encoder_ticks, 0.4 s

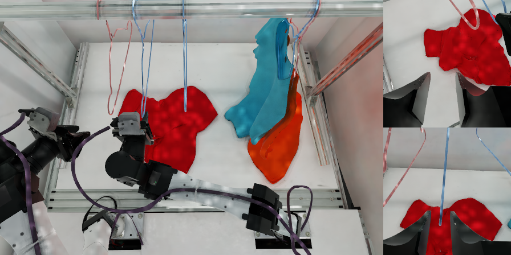R joints 73 126 114 9 74 0, 313 174 309, 100 -1 -2, -1 -100 2, 28. L joints 34 57 70 -52 53 32, 259 334 325, 83 -41 -38, -43 -90 1, 36. Camera 58 37 900, 35 -2 -94, -1 -100 1
2880,3483,3341,2151,2888,2049,28,2439,2698,2842,1452,2656,2410,36

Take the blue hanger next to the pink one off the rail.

2838,3522,3411,2125,2846,2037,27,2439,2698,2842,1452,2656,2410,36
